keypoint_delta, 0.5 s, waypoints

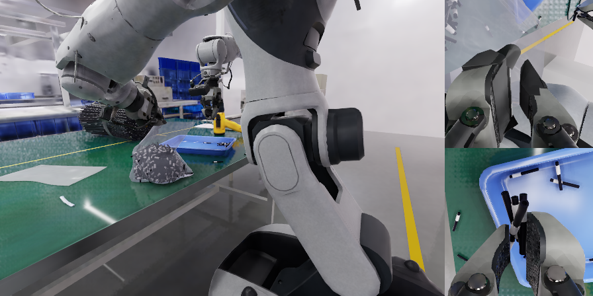R -43 113 871, 0 99 -15, -88 7 47, 10. L -185 91 655, 27 50 82, 17 -86 47, 0. Camera 273, 0 26 96, 100 0 0

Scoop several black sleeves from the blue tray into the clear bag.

R476459446468491468491492465
